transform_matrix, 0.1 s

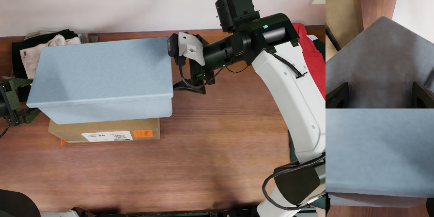R 364 -11 317, 6 80 -60, 99 1 11, 85. L 336 334 285, 57 -63 -53, 72 7 69, 66. Camera 71 20 798, 38 1 -93, -4 -100 -2
right matrix: -0.096 0.994 0.058 0.364 0.604 0.012 0.797 -0.011 0.791 0.112 -0.601 0.317; gripper: 0.085
left matrix: 0.395 0.719 0.572 0.336 0.777 0.070 -0.625 0.334 -0.490 0.691 -0.531 0.285; gripper: 0.066

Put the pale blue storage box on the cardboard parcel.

right matrix: -0.219 0.974 -0.052 0.325 0.483 0.154 0.862 0.054 0.848 0.164 -0.504 0.345; gripper: 0.086
left matrix: 0.483 0.579 0.657 0.322 0.744 0.124 -0.656 0.330 -0.461 0.806 -0.371 0.340; gripper: 0.065
